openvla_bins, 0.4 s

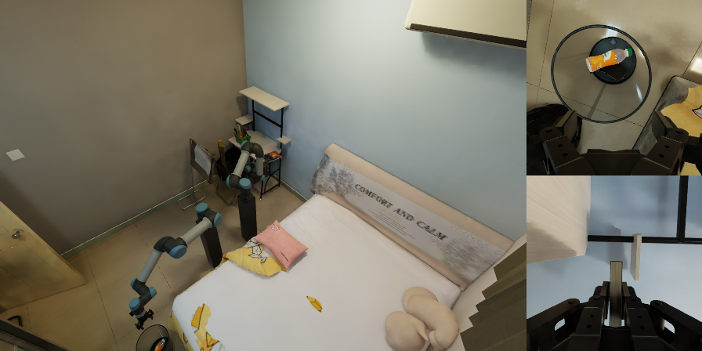R 2 -218 2965, 65 -52 56, -2 -74 -67, 11. L -918 1170 1931, 7 83 55, 50 -50 71, 76. Camera 2666, -1 -74 -67

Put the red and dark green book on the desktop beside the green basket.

63 62 152 127 121 124 0 128 128 128 128 128 128 229
